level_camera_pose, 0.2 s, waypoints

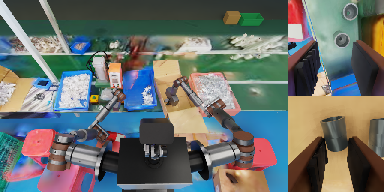R 238 1237 740, -4 100 -1, -37 -1 93, 20. L -215 1219 695, -4 99 13, 16 -12 98, 31. Camera 1273, 0 84 55, 100 -1 0
R560809435496600499463499593020 L446805424496599513516488598031

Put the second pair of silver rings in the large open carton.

R560810435495600499463499593009 L447804424496599514517487598030
